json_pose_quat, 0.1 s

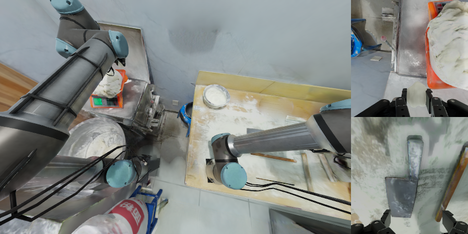R 196 -758 119, 7 58 -82, -99 12 1, 87. L 612 368 316, 31 -1 -95, 7 100 1, 33. Camera 70 14 754, 39 1 -92, 2 -100 0
{"right": {"position": [0.196, -0.758, 0.119], "rotation": [0.225, -0.631, 0.714, 0.204], "gripper": 0.087}, "left": {"position": [0.612, 0.368, 0.316], "rotation": [0.159, 0.035, 0.987, 0.001], "gripper": 0.033}}

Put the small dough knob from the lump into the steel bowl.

{"right": {"gripper": 0.088}, "left": {"position": [0.656, 0.245, 0.287], "rotation": [0.170, 0.078, 0.982, -0.017], "gripper": 0.000}}
